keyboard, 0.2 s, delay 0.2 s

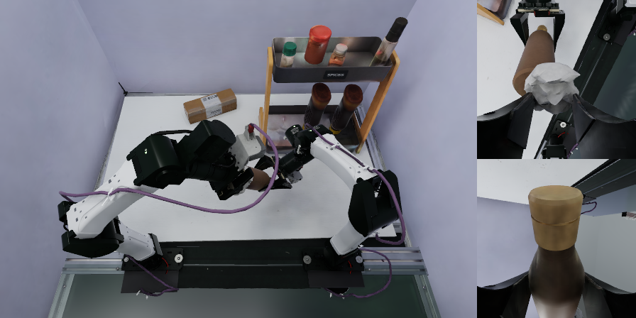R 63 740 358, -75 57 -33, 43 5 -90, 59. L -2 596 292, 65 70 29, 41 0 -91, 49. Camera 949, 0 86 51, 100 0 0

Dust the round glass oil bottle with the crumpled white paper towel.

R> x40 L> a3 w8 q1 x43
